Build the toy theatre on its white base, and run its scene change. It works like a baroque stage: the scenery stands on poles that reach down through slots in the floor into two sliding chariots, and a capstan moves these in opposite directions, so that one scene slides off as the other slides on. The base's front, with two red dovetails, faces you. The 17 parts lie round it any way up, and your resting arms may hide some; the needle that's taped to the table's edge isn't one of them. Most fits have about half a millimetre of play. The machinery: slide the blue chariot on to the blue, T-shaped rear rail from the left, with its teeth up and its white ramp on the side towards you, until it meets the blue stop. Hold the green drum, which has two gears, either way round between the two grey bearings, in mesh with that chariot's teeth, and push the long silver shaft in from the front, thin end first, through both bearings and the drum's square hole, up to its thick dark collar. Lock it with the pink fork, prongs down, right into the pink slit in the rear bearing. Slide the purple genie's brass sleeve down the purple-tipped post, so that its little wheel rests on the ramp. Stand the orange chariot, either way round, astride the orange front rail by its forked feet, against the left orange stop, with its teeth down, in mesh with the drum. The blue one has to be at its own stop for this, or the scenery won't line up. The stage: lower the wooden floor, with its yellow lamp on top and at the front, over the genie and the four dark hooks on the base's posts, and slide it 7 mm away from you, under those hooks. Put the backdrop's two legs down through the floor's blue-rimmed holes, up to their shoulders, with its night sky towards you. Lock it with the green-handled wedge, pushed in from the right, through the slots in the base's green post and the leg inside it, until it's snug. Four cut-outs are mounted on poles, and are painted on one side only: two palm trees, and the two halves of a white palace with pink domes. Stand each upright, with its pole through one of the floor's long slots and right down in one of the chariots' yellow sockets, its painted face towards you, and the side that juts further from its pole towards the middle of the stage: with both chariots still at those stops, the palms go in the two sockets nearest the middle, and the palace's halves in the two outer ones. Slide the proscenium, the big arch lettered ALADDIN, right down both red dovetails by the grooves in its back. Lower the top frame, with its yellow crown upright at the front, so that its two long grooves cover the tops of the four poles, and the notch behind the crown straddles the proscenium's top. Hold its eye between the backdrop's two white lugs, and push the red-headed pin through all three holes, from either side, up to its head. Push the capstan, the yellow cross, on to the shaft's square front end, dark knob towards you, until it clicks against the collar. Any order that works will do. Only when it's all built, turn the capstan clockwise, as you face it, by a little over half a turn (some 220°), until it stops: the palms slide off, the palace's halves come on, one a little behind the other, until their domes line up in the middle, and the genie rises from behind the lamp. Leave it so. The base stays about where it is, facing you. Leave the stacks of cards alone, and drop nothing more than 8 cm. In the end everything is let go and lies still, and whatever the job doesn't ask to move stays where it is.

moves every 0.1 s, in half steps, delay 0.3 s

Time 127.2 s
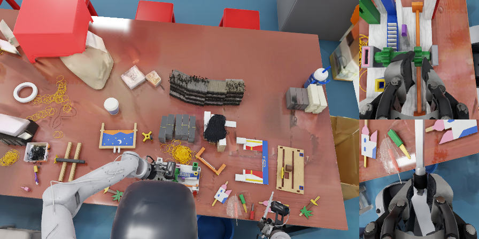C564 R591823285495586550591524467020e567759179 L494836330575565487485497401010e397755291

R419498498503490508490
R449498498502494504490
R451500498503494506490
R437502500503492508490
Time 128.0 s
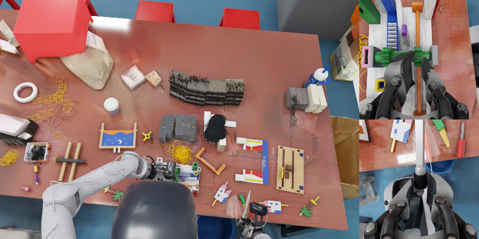C564 R568823284483584552592532478020e562757175 L494836330575565487485497401010e397755291

R421502500502490512490
R450500500501494508490
R450502500501496508490
R436506502501494510490
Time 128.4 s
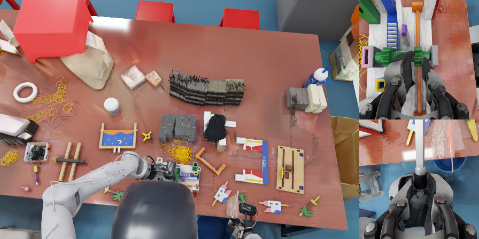C564 R556824284476582551591537484020e559757174 L494836330575565487485497401010e397755291

R419506500500492514490
R452504502499494508490
R452506500499496508490
R437510500497494510490
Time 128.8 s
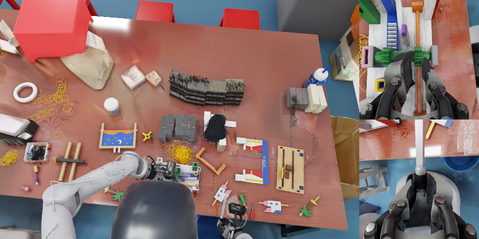C564 R546824284469581550590542487020e557758174 L494836330575565487485497401010e397755291

R421510500498494514490
R452506502499496508490
R452508500497496510490
R437512500496496513490
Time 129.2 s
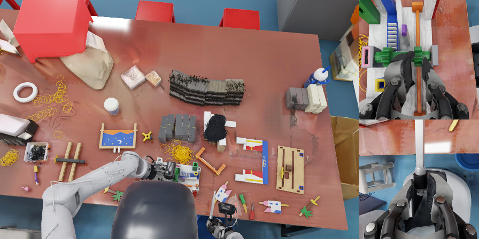C564 R534826283462579548587548491020e556760175 L494836330575565487485497401010e397755291

R423514500496494515490
R452508500497496508490
R452508500497498508490
R438512502496496513490
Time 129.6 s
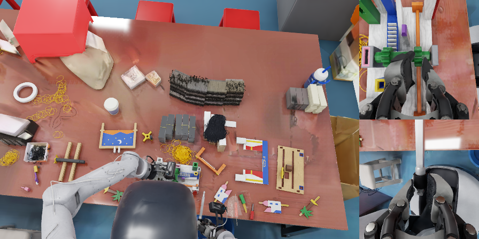C564 R521828283453576544583555493020e553763178 L494836330575565487485497401010e397755291

R421516500494494515490
R452510502497498508490
R452512502497498508490
R446518503495498511490
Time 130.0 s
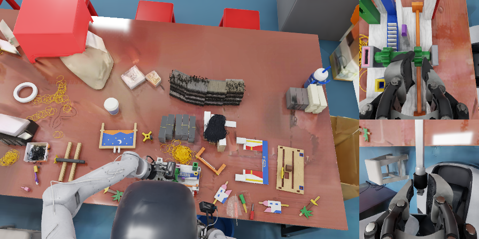C564 R510830283446574540579561493020e551766180 L494836330575565487485497401010e397755291

R442518501494496513490
R454514502495498509490
R472506502
R476506505499500504490
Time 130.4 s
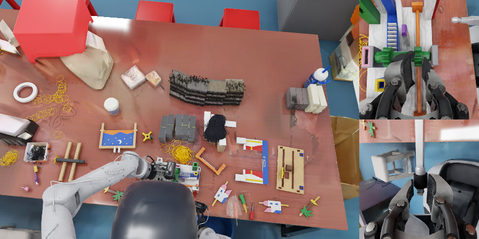C564 R499833283441572537575566493020e547769183 L494836330575565487485497401010e397755291

R479510509499498504490
R479510509497498504490
R481506506
R483506506499500504490
